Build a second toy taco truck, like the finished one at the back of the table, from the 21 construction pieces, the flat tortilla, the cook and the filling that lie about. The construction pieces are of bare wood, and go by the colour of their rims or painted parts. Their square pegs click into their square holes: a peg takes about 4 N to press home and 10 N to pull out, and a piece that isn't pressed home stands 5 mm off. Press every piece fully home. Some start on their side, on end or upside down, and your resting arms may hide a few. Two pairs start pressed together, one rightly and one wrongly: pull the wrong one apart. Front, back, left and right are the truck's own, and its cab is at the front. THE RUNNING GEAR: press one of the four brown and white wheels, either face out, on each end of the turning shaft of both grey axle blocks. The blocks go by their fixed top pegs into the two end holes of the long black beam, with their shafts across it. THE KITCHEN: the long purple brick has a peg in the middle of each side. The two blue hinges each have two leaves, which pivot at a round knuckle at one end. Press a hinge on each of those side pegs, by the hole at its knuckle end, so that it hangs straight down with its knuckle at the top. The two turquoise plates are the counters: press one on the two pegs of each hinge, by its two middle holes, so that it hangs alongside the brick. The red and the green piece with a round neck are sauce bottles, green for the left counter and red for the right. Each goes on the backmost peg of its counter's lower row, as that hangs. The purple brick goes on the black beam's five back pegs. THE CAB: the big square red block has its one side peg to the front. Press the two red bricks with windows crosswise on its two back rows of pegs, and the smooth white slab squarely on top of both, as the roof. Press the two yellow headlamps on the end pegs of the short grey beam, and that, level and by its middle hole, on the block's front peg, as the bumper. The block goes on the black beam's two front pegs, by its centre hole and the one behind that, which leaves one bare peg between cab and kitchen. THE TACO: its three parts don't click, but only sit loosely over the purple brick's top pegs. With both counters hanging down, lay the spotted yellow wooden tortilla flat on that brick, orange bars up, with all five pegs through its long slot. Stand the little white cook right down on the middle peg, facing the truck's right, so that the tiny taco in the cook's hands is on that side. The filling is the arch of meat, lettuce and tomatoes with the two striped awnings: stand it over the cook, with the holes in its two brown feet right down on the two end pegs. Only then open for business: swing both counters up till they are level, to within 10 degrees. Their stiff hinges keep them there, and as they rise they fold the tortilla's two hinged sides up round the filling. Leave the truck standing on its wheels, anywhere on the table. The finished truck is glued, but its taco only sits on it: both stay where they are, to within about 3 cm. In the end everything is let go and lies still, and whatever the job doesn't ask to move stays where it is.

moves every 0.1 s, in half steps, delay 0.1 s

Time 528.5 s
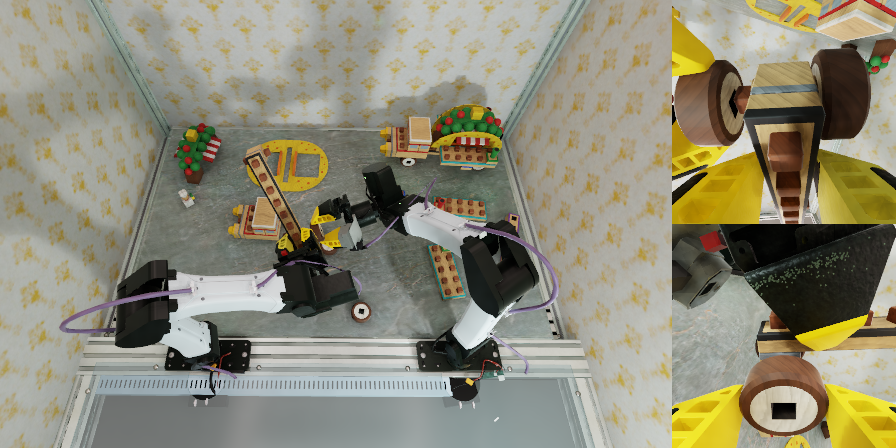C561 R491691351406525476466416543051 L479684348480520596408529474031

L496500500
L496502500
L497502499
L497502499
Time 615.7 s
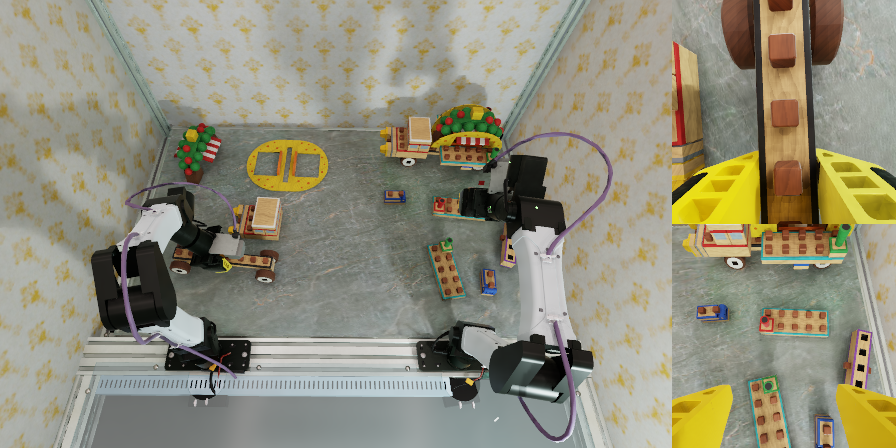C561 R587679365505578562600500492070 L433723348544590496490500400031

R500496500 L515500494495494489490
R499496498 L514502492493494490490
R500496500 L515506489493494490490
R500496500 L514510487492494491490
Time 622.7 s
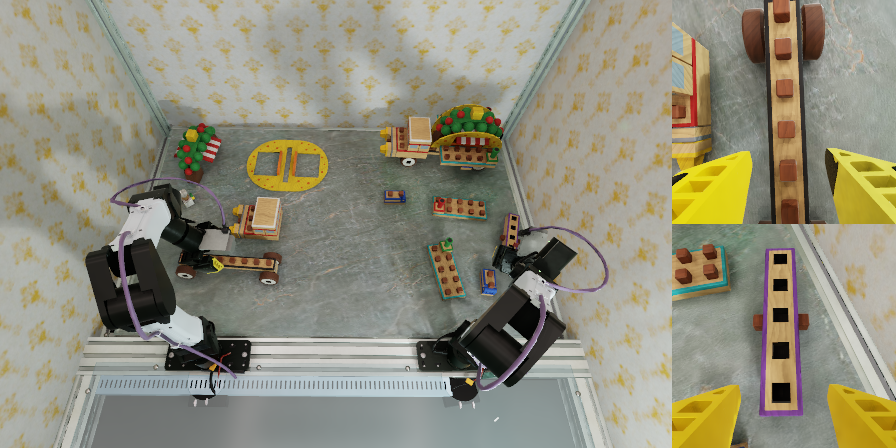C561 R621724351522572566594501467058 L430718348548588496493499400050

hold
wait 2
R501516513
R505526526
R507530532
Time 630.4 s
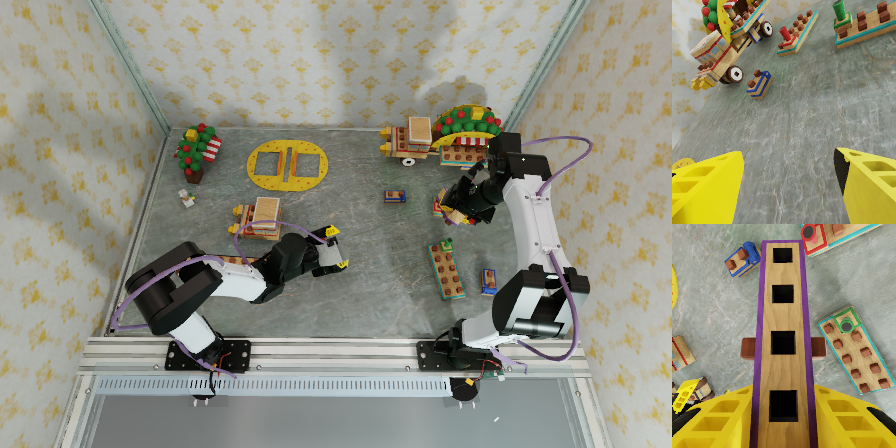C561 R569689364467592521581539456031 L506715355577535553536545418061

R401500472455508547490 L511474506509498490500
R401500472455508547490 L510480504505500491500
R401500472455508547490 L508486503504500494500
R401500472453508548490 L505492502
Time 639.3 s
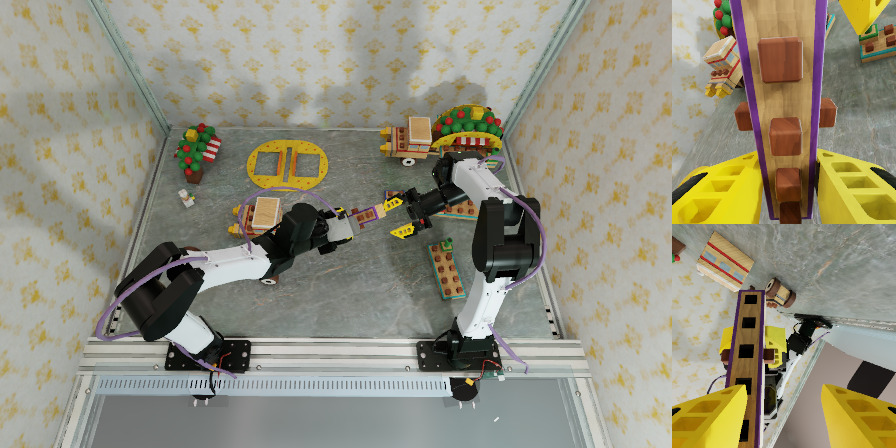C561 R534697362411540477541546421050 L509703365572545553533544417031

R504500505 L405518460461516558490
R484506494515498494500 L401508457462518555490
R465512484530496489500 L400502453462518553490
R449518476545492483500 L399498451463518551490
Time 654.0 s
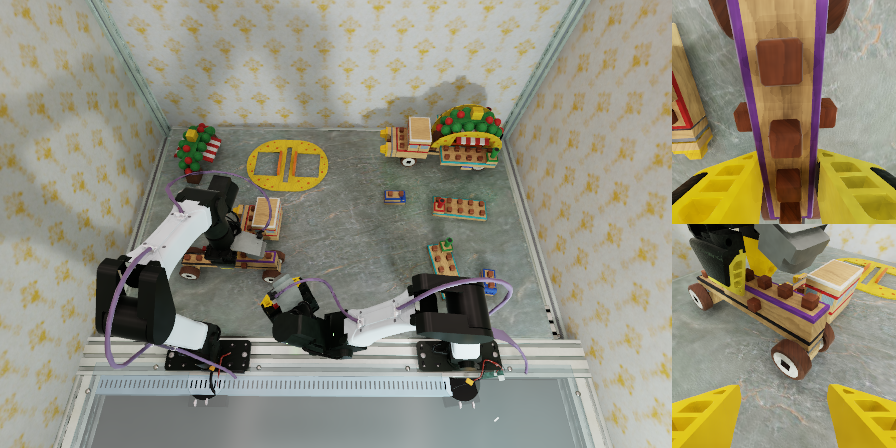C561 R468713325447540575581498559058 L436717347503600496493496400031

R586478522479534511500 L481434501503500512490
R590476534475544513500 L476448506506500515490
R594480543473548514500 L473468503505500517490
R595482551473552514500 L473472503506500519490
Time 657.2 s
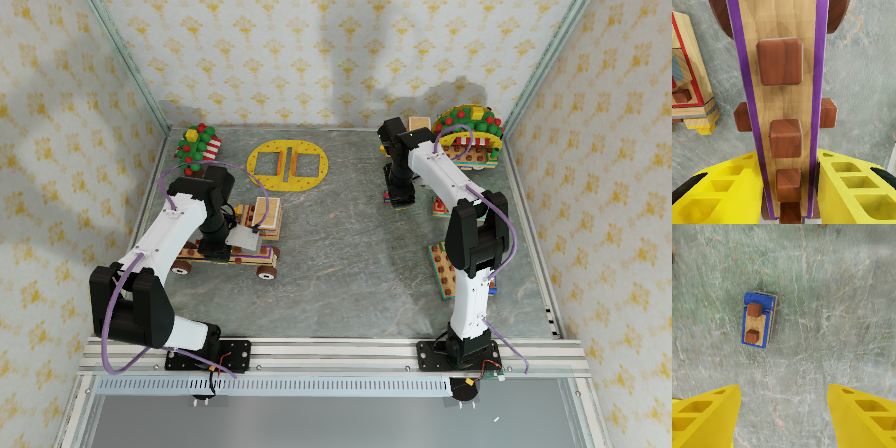C561 R545711393504599516514515402058 L434708347498600496493496400031

R525530507465528510500
R514530496470518506500
R503528488475508502500
R497526499481504501500
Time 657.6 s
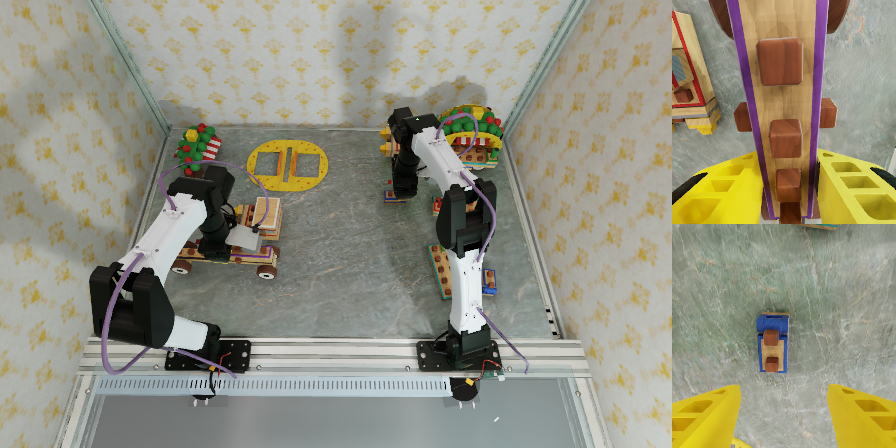C561 R549715401500600506500506400058 L434708347498600497493497400031

R501530497483504501500
R505528491484504498500
R507522491484504498500
R508520492487504499500
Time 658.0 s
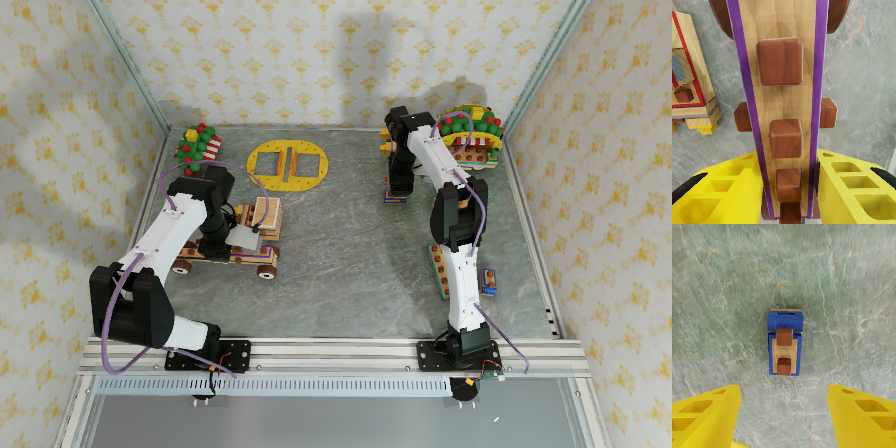C561 R547718404500600505500505400058 L434708347498600497493497400031

R508520492487504499500
R509522490485504500500
R508522492485504500500
R510518487485504500500
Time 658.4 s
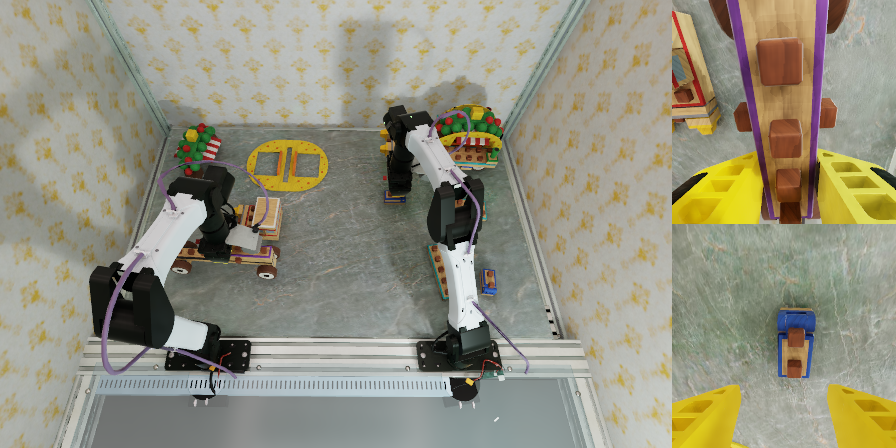C561 R547720407499600505500505400058 L434708347498600497493497400031

R511514480484504498500
R511512476484504498500
R512510477487504499500
R511512476487504499500
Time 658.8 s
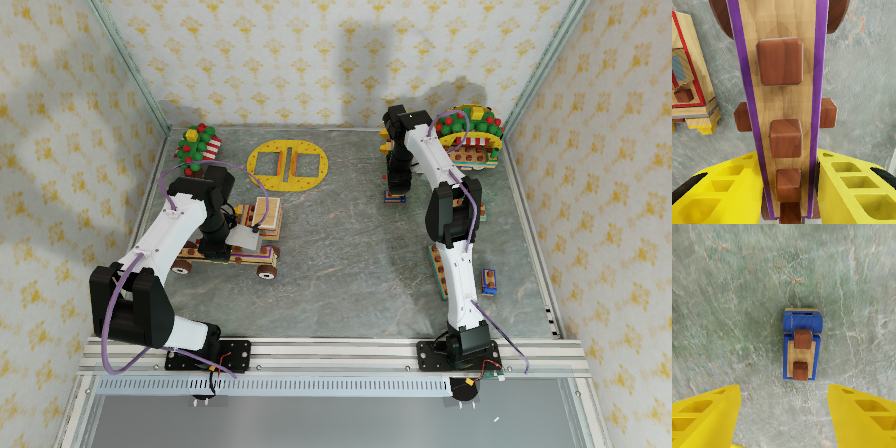C561 R547721408499600505500505400058 L434708347498600497493497400031

R511512476487504499500
R510512478487502499500
R509512479488502498500
R505510485491500499500
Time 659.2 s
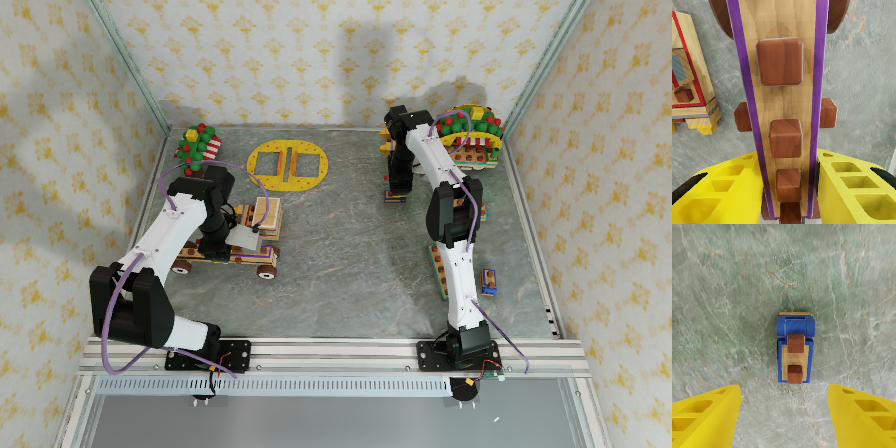C561 R548721406500600502499502400058 L434708347498600497493497400031

R501508491
R500506496
R499504498
hold
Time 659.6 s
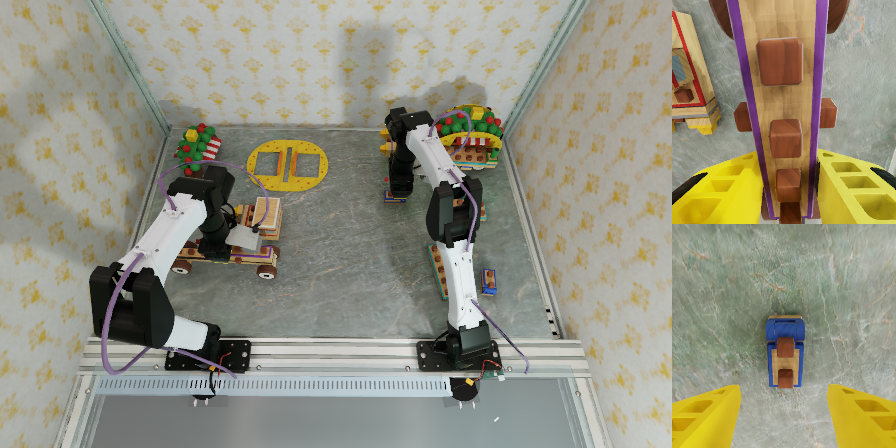C561 R548722405500600499499499400058 L434708347498600497493497400031

hold
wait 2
R500520500
R500534500502500499500
R498540505
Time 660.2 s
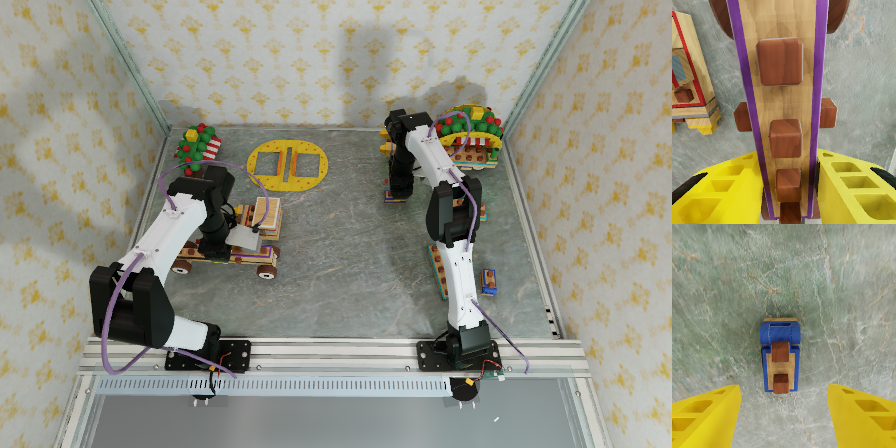C561 R549724403501600495499495400058 L434708347498600497493497400031

R492520523514502503500
R489504535519502505500
R489510531517502504500
R490514528514500503500
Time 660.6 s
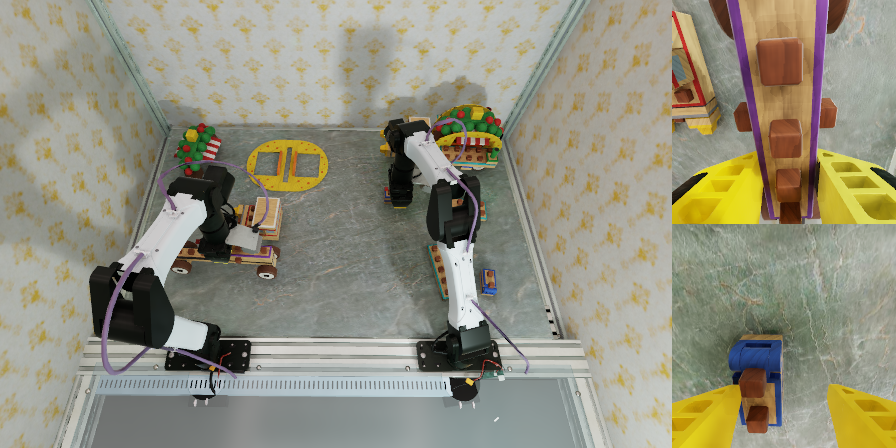C561 R549729401501600493498493400058 L434708347498600497494497400031

R490520522512500502500
R490520513507500501500
R492524506
R493524499
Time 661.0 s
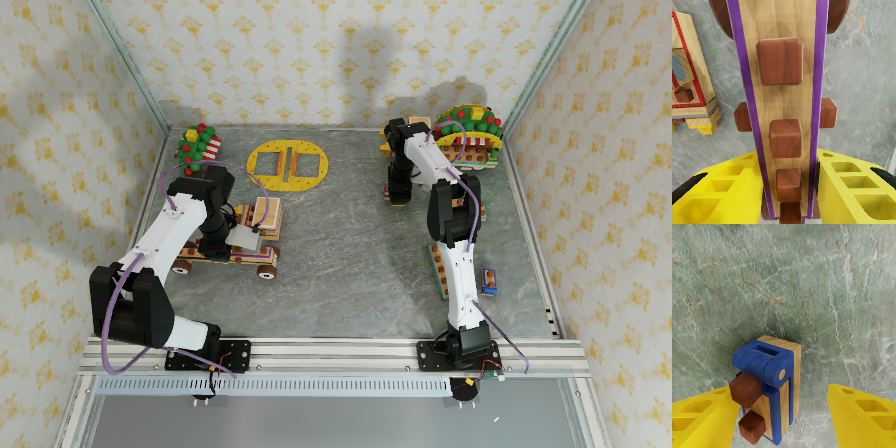C561 R549731405500600499497499400058 L434708347498600497494497400031

R493518499
R491506508507498501500
R488498514510498502500
R490496517510498502500
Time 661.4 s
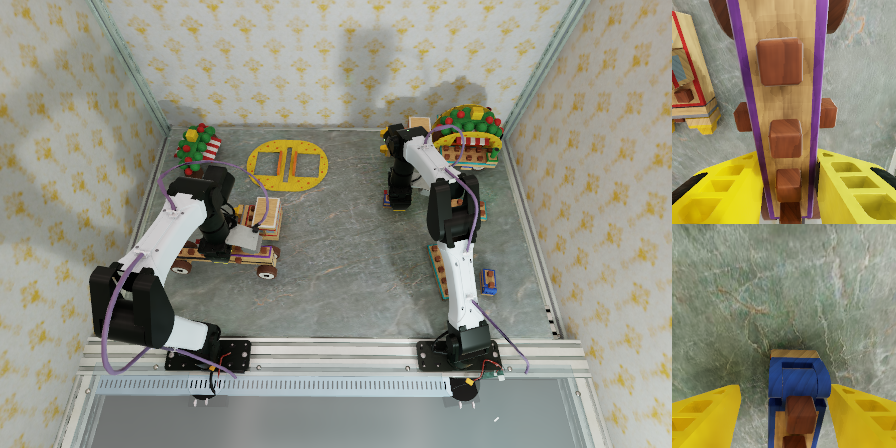C561 R550735402502600494497494400058 L434708347498600497494497400031

R486488523512498503500
R487486525512498503500
R488486523512498503500
R491486519510500502500
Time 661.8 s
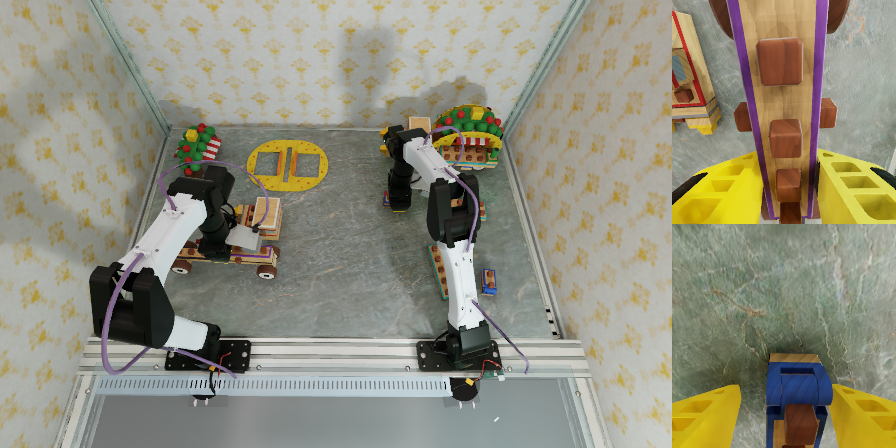C561 R550736402501600495497495400058 L434708347498600497494497400031

R494486516507500501500
R496486510505500502500
R496490506
hold
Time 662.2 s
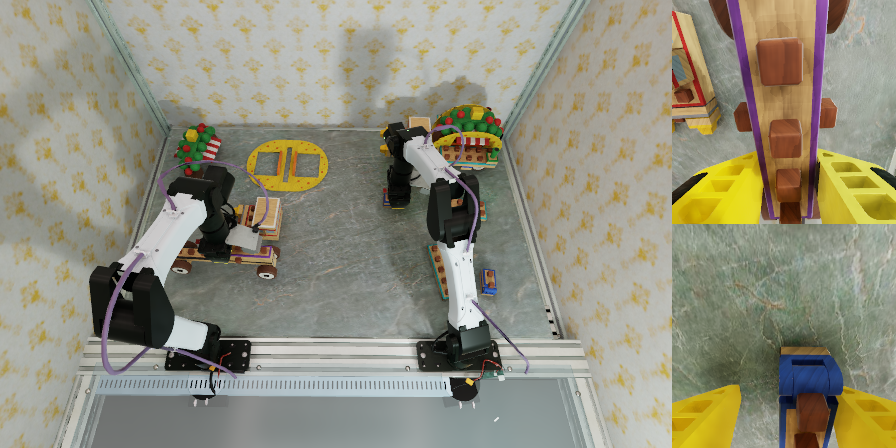C561 R549735405500600498497498400058 L434708347498600497494497400031

hold
hold
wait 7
R500498500502500499460
R500498500502500499460
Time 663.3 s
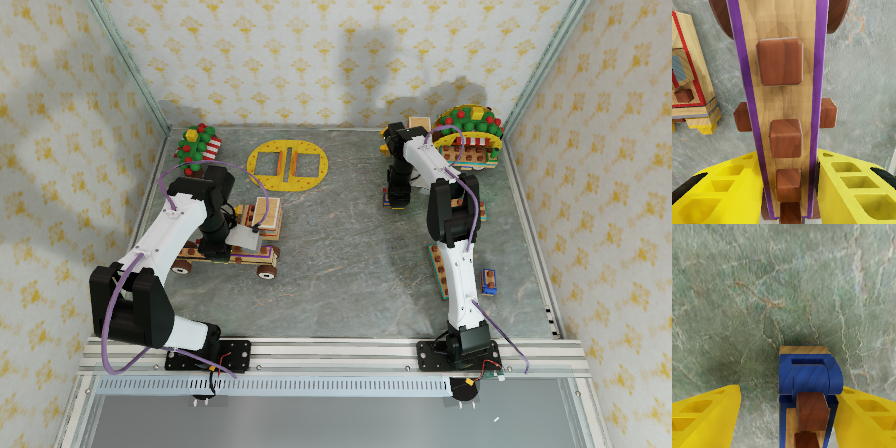C561 R549734405500600498497498400049 L434708347498600497494497400031

R499498498500500500462
R499498498500500500470
R499498498500500500470
R499498498500500500470
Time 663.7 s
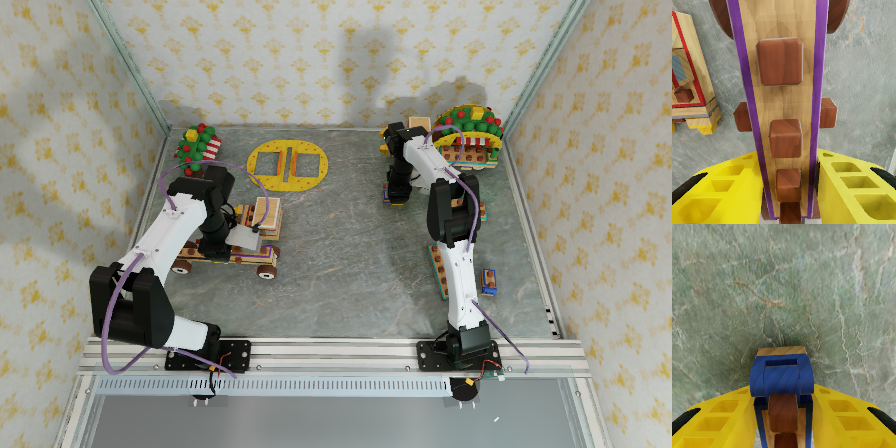C561 R549734405500600498497498400032 L434708347498600497494497400031

hold
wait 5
R502482499 L521494498500484496490
R502468499 L542486497501468491490
R502452499 L561480496502456488490
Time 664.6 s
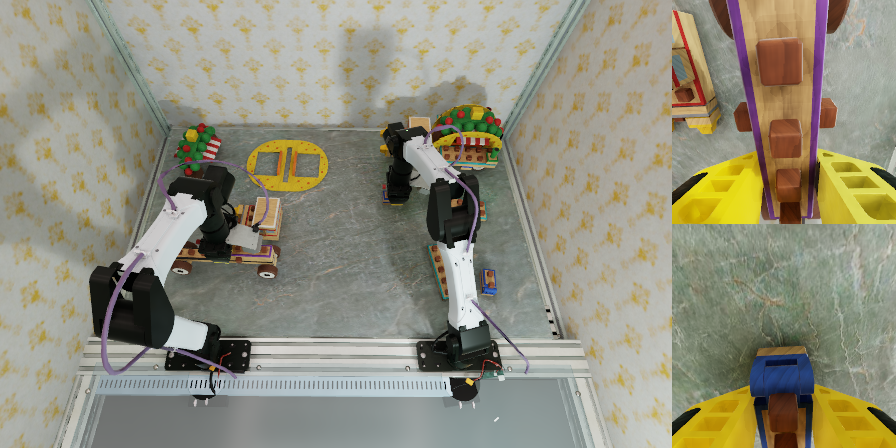C561 R549734404500600498497498400032 L435708348499600497497497400031

R502438499 L570476492500448485490
R499436487508488494490 L569476488500442485490
R495440472516478487490 L568476486497438484490
R488450457523468482490 L566474487499438483490
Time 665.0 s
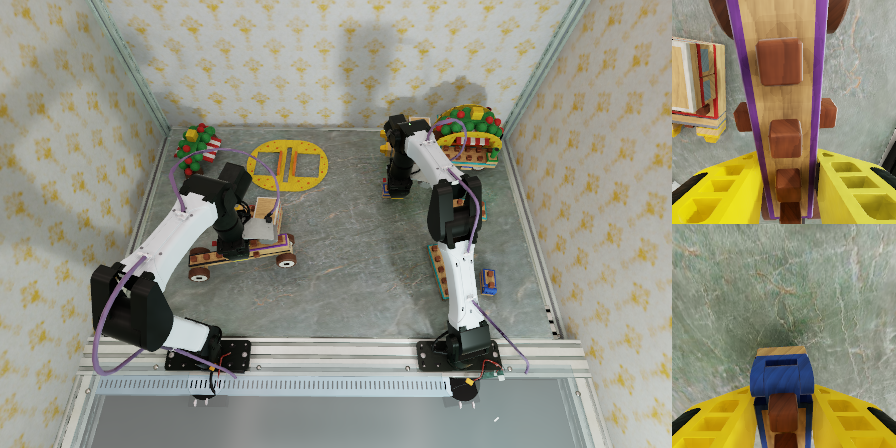C561 R548727405499600502498502400032 L446705348506600500518499402031

R481458471533460480490 L567472489499436483490
R480468484539458479490 L568470491501436482490
R484476494543458478490 L569470495501436482490
R486478497544460477490 L571470498503436481490
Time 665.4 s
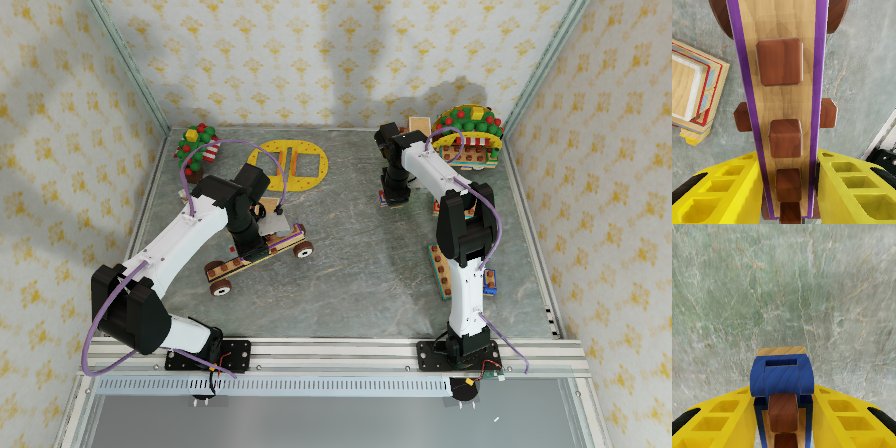C561 R543720394505599513517512402032 L457701345512599502543497410031

R483474501546460476490 L571468503506436482490
R481472501547460478490 L571468505507436482490
R479470502549460477490 L574468510509436481490
R479468502549460477490 L552478515509450485490
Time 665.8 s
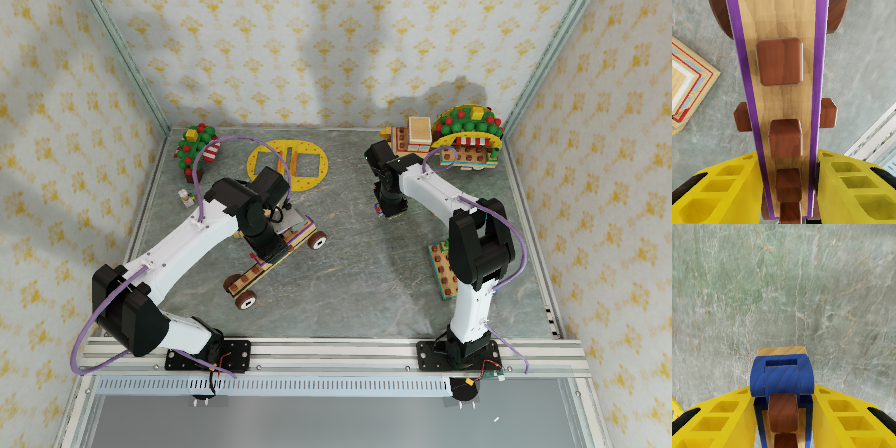C561 R540717386508595530538525411032 L467698342516599505566493425031

R477468503549460477490 L528486521509466490490
R473466503549462477490 L510492524508478494490
R473464503549462477490 L506494524510488498490
R472462501549464477490 L506494524512492497490
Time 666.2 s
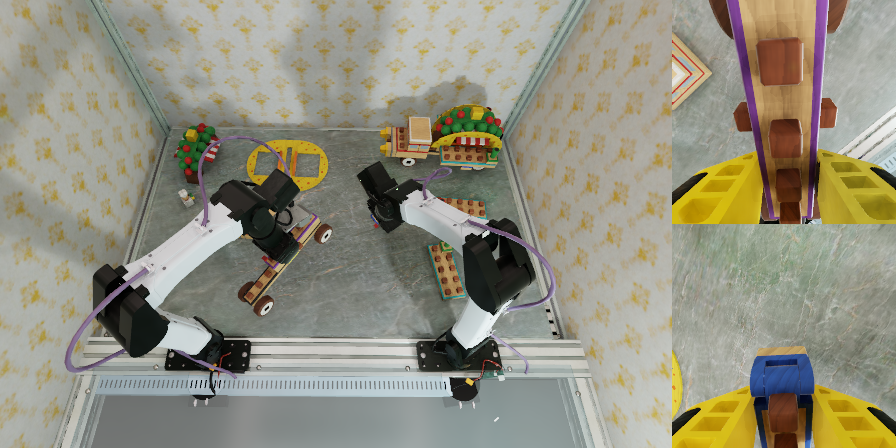C561 R535715379507587548558536427032 L472696341519598507576489436031

R472462501550464479490 L506494524512494497490
R471460499550464479490 L507494521510496498490
R469458498550464479490 L504496516508498499490
R467456499552464478490 L502496510
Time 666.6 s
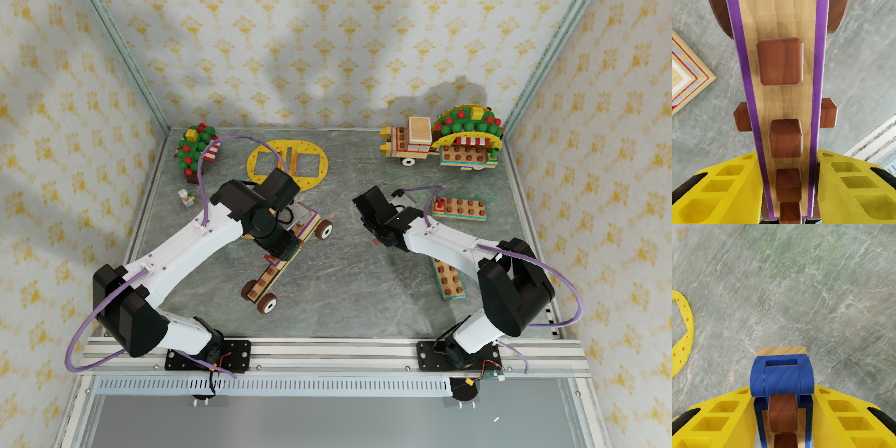C561 R531713373502577563575541448032 L472696343520597510578490438031

R466454497552466480490 L500498506
R465454495553466482490
R465450493551468483490
R463448494552468484490
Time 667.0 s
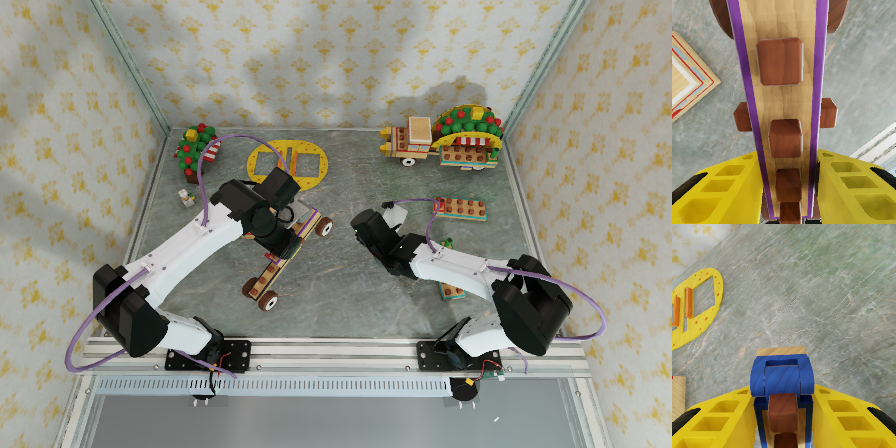C561 R526711366493565575587541473031 L473696344520597512578491438031

R460446493552468484490
R461446490552468484490
R460446489552468484490
R460442487553468486490
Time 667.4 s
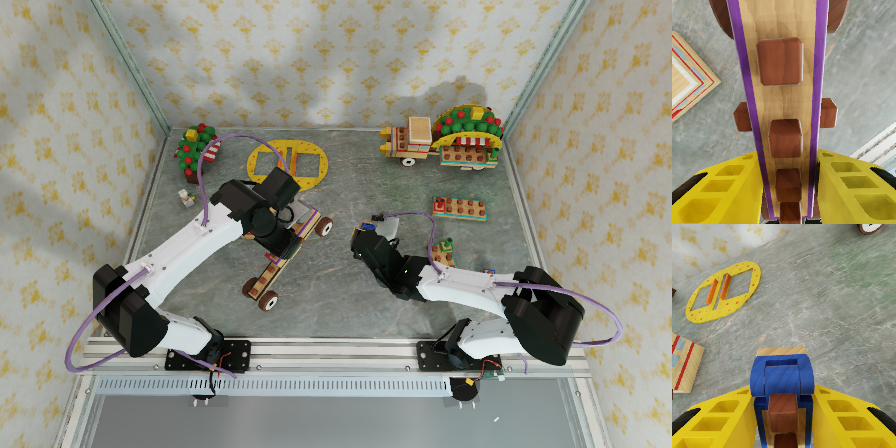C561 R521709360481552583593536499031 L473696344520597512578491438031

R459442485552468489490
R456440484552468489490
R455438480553468491490
R454438478551468492490
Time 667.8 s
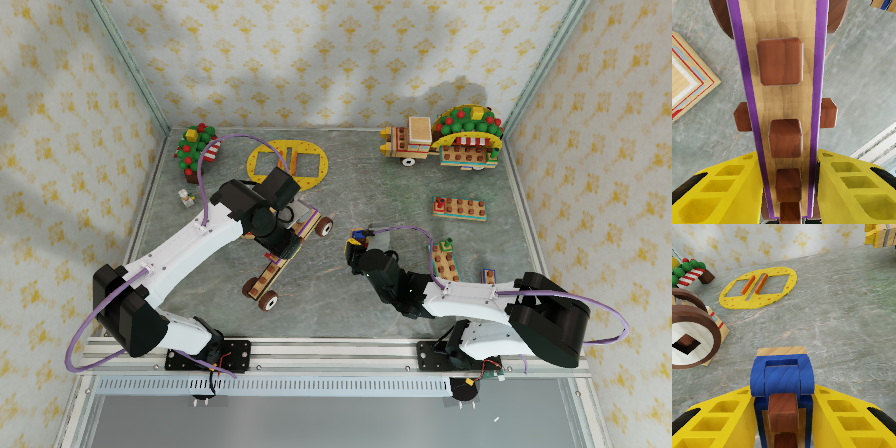C561 R515707354467540586594525525031 L473696344520597512578491438031

R455438476552466493490
R453436476550466494490
R449438472550462494490
R446440469548462495490
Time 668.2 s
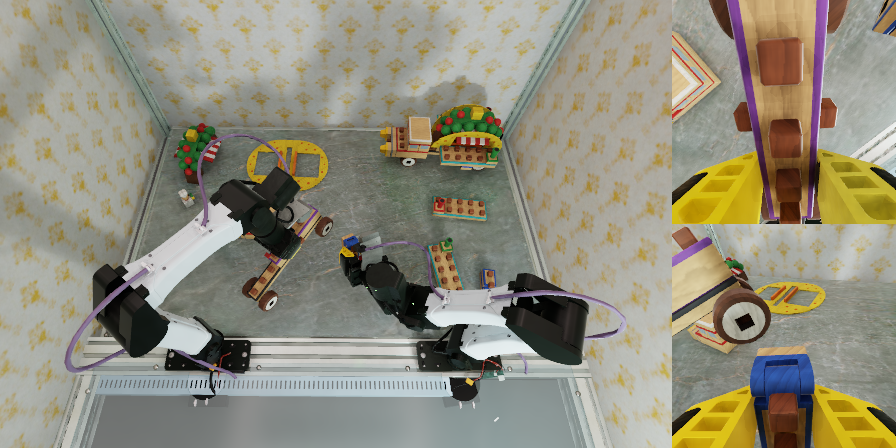C561 R510704349453527584588511545031 L473696344520597512578491438031

R445446467547460493490
R442452466546460491490
R439456465545458489490
R445460473541464494490
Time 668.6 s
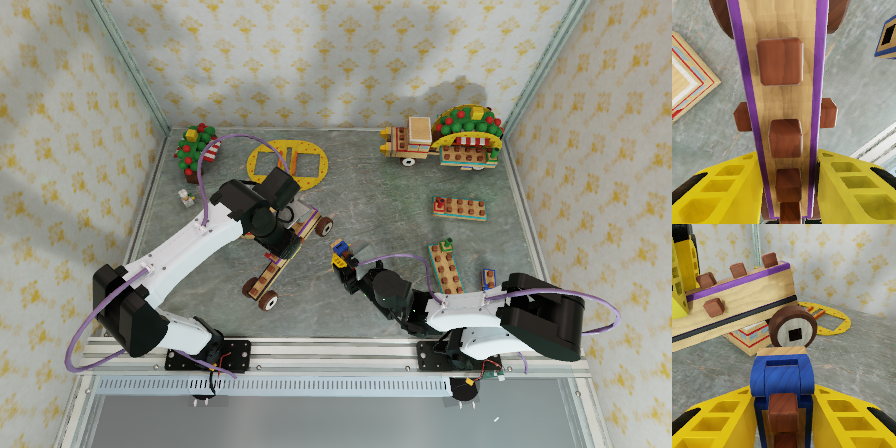C561 R504700343439517578578496562031 L473696344520597512578491438031

R452464483535470496490
R457468490532474498490
R460468493530476498490
R460468504525482502490
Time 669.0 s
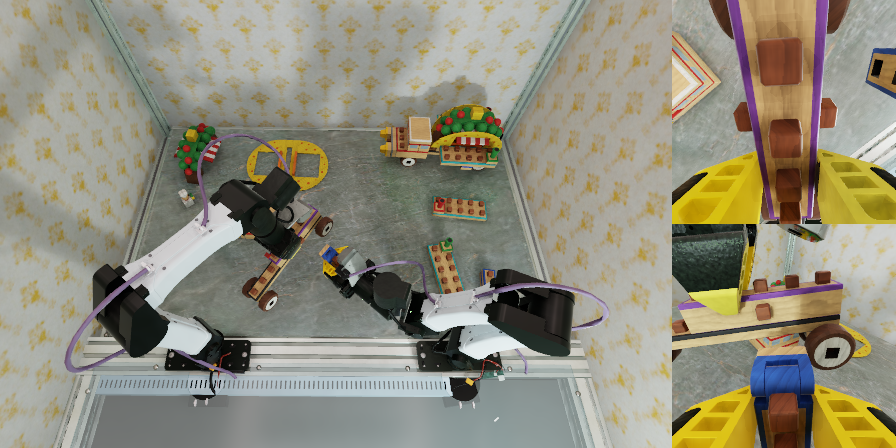C561 R498699339428513569567483573031 L473696344520597512578491438031

R462466514520490507490
R466464523515496511490
R472456525514498513490
R474454526513500516490
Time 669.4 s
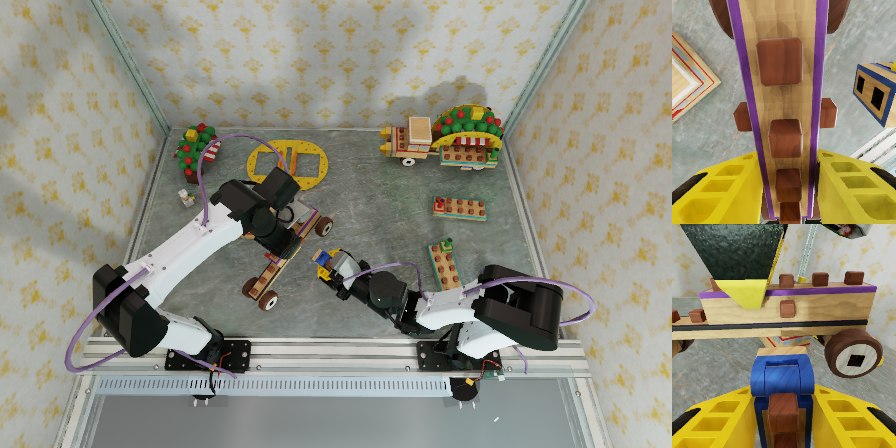C561 R495701339424513564561478576031 L473696344520597512578491438031

R474456526513500514490
R470460528513502514490
R471460530513502514490
R475462528512502512490
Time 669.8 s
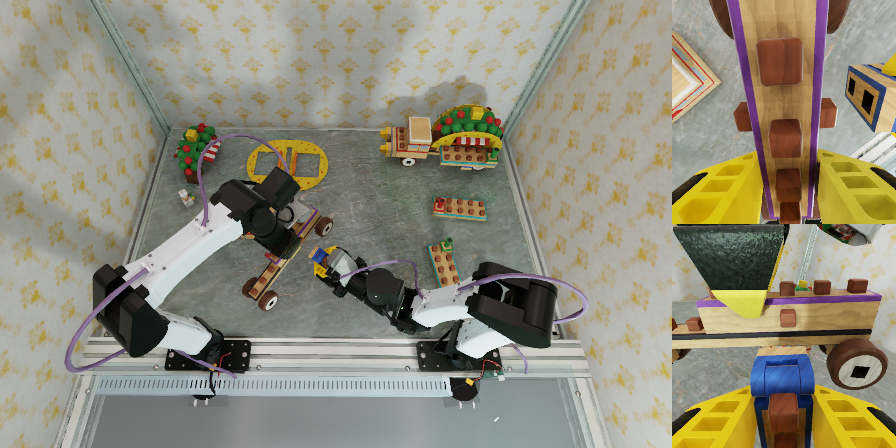C561 R492700340424512564560478577031 L473696344520597512578491438031

R482462525512502512490
R485460521512502512490
R486464519512502512490
R486464519512502512490
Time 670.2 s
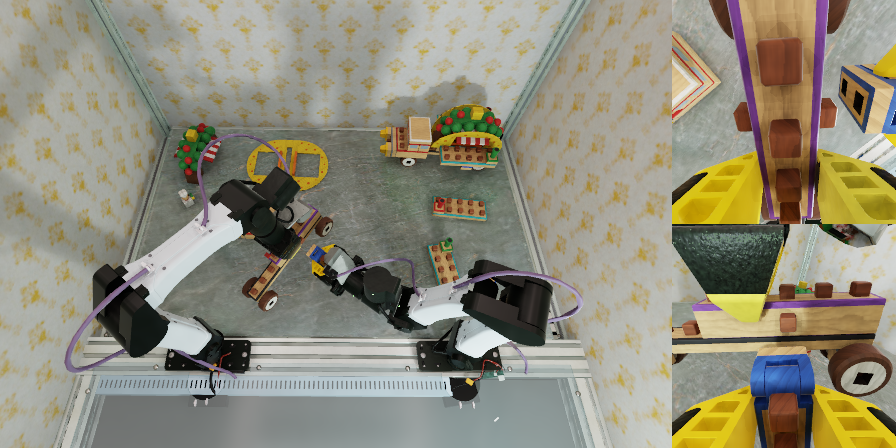C561 R491700341424512564560478577031 L473696344520597512578491438031

R486464519512502512490
R489466515509502511490
R493470509507500510490
R497478503506500508490
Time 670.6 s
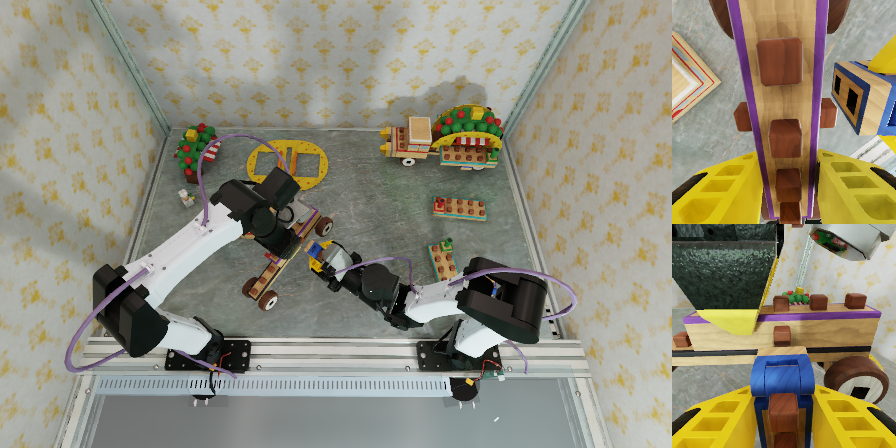C561 R490698343424508565562477575031 L473696344520597512578491438031

R499490503
hold
hold
hold
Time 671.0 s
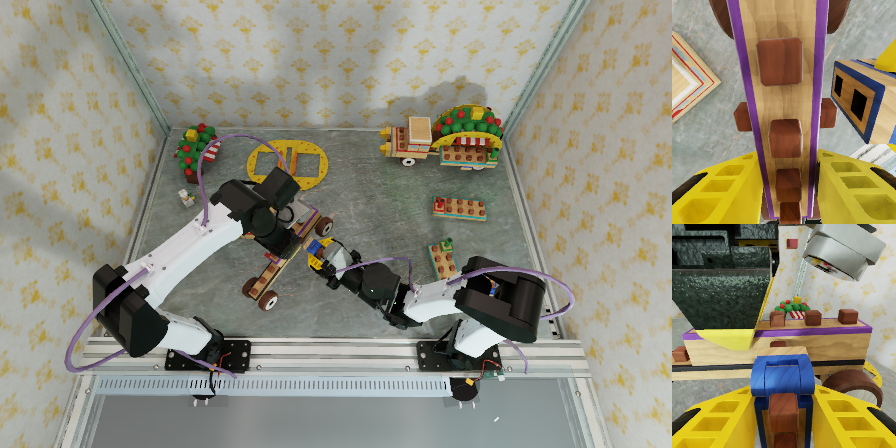C561 R490695343424504565562477575031 L473696344520597512578491438031

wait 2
L504498500
L510498502501502502490
L513498499
L513502495
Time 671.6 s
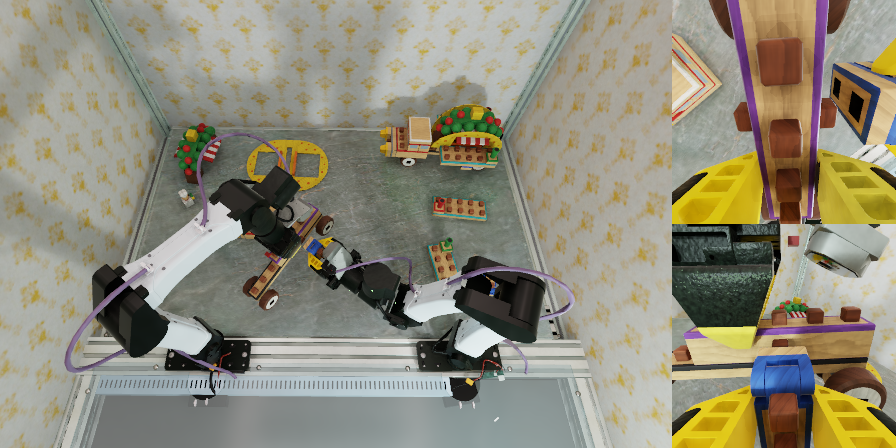C561 R490695343424504565562477575031 L473695345521597513578491438031

L509508492
L507510495
L503510497
L501510497
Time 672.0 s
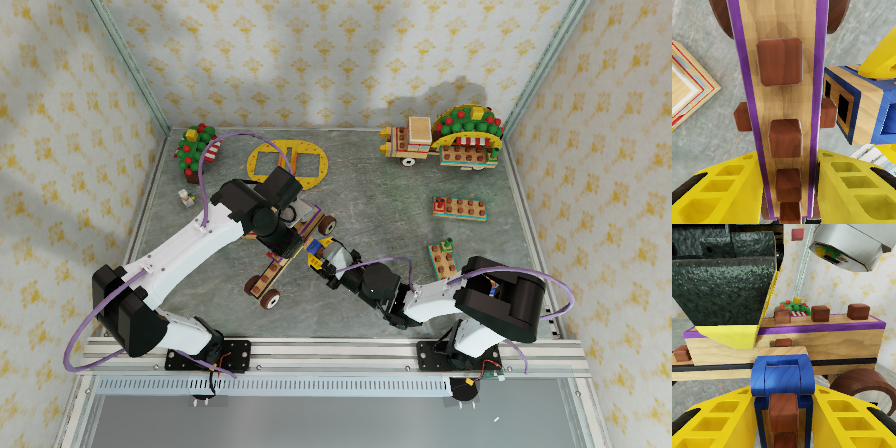C561 R490695343424504565562477575031 L474694344521597513577492436031

L501510497
L503510497
L504510498
L502510499
L500508500
L500506500
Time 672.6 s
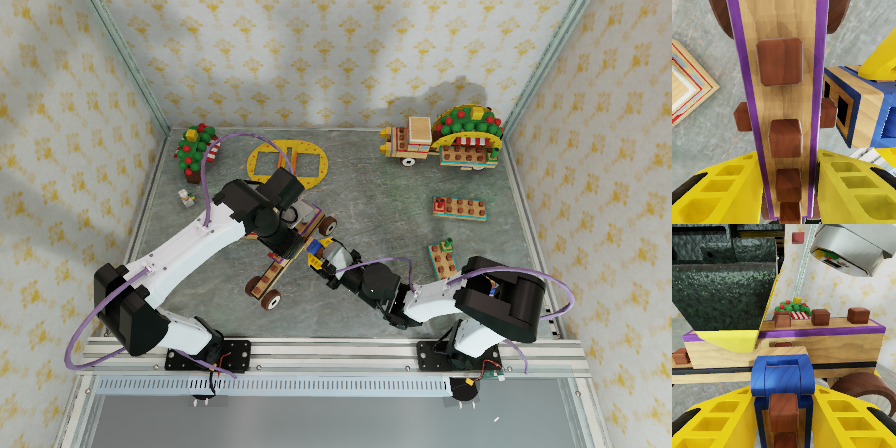C561 R490695343424504565562477575031 L475695344521597513577492437031

hold
hold
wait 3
L507500491500504500490
L515500483500508500490
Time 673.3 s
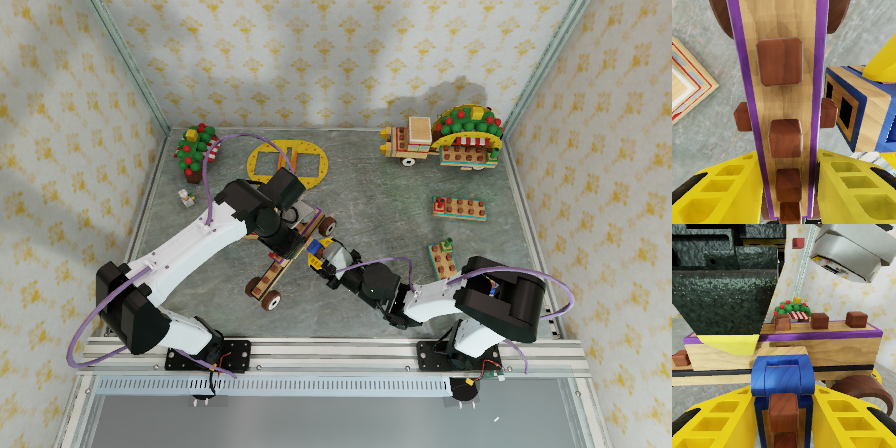C561 R490695343424504565562477575031 L475695344520597512577492437031

L513500486500508500490
L508500492
L508498492498504496490
R501502502 L514498487495506493490
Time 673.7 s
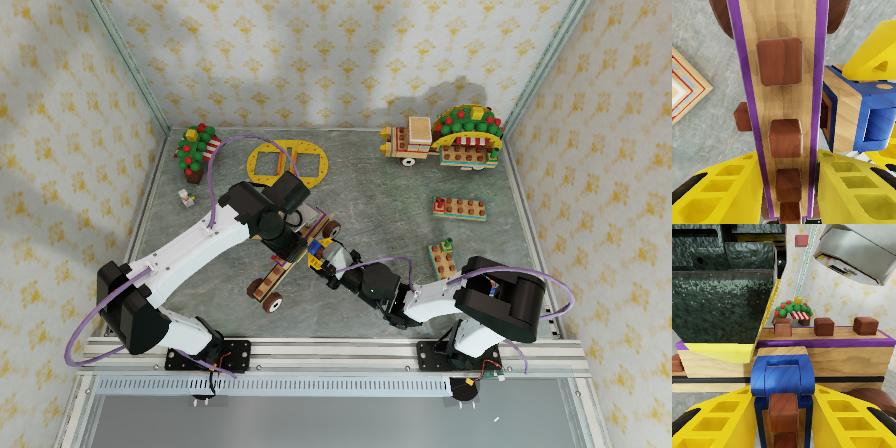C561 R489695343424504564562477575031 L477695342520597512575493434031

L519496483493508490490
R500502504 L524496479493510488490
R500502504 L532494473491514484490
R498502505 L539492468488516481490
R498502505 L539492468488516481490
R498502505 L537492469488514481490
R498502505 L537492469488514481490
R498500505 L535492470488514481490
R498500505 L535492470488514481490
R500500504 L530494474491512484490
L526494478492510486490
L521496483493508488490
R501500502 L516496487494506492490
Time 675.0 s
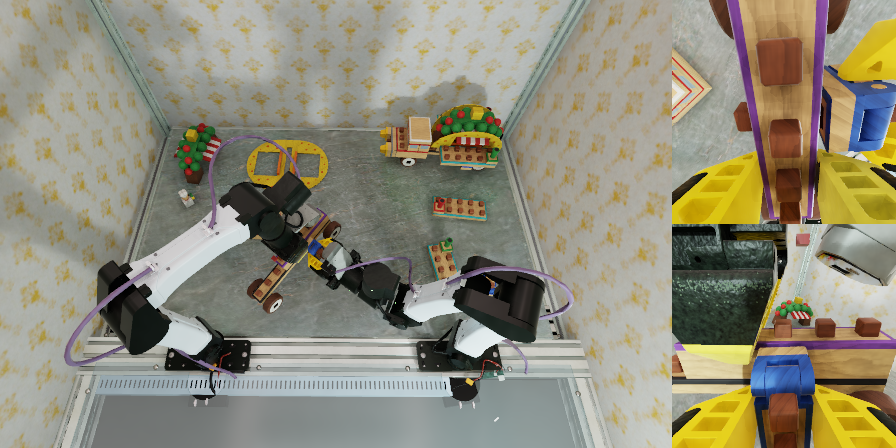C561 R489696343423504564562477575031 L477695342520597512575493434031

L511498491495504493490
L508498492498504494490
L508498492498504494490
L509498492497504493490
L509498492497504493490
L509498492497504493490
L509498492495504493490
L509498492497504493490
L509498492497504493490
L509498492498504494490
L509498492498504494490
L508498492498504494490
L508498492498504494490
L508498492498504494490
L508498492498504494490
L515496485494500492490
R499500503 L523496477491496489490
R500500504499502498490 L531494472487500486490
R500500504 L537492465486504482490
R499500507 L542490461485512480490
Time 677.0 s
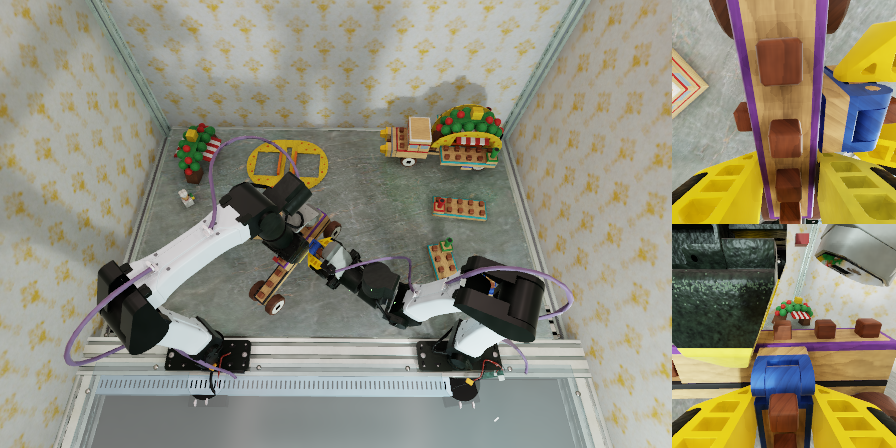C561 R489695344423504564562477575031 L477695342521597511577491437031

R499500507 L550490453484518477490
R499500509499504498490 L557486445480522474490
R498500510 L565484438479526470490
R498500512 L565484438475526467490
R498500510 L565486438473526466490
R498500510 L563486439476528469490
R498500510 L563484439479530470490
R498500512 L563484439479528472490
R499500509 L563484439483526475490
R498500510 L565484438480522474490
R498500510 L564484436477518471490
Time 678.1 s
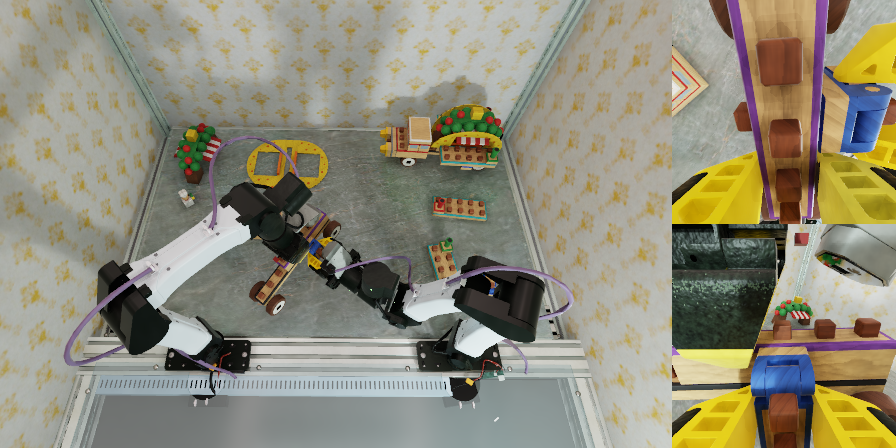C561 R489696344424504564562477575031 L477695342520597512578492437031

R500500511 L565484438473522468490
R498500512 L565484438472524464490
R499500509 L555486446477520471490
R500500506 L545490457484518477490
R500500504500502500490 L535492465486514482490
R499500503 L530494472489510485490
L527494476489510485490
R501500502 L522494480491508489490
R500500500 L517496484493506490490
L512496488494504492490
R501500497500500500490 L509498490496502495490
L504498494498500496490
L501498497499500498490
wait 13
R501500497500500500520
R501500497500500500520
R501500497500500500518
